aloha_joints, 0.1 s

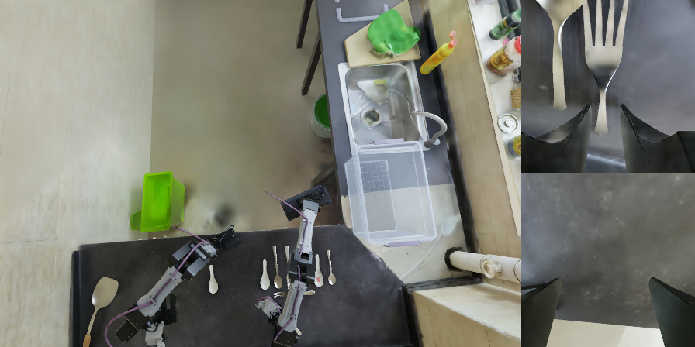R joints -67 88 76 -69 -14 -54, 125 -480 133, 28 -3 -96, -19 -98 -2, 86. L joints -39 151 139 -79 -3 117, 428 -64 9, 3 4 -100, -40 91 2, 27. Camera -5 -1 1348, -16 7 -99, 41 91 0
[-0.687, 2.629, 2.431, -1.375, -0.051, 2.047, 0.31, -1.162, 1.538, 1.319, -1.205, -0.245, -0.939, 0.99]

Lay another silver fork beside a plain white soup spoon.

[-0.691, 2.634, 2.441, -1.380, -0.052, 2.052, 0.00, -1.162, 1.538, 1.319, -1.205, -0.245, -0.939, 1.00]
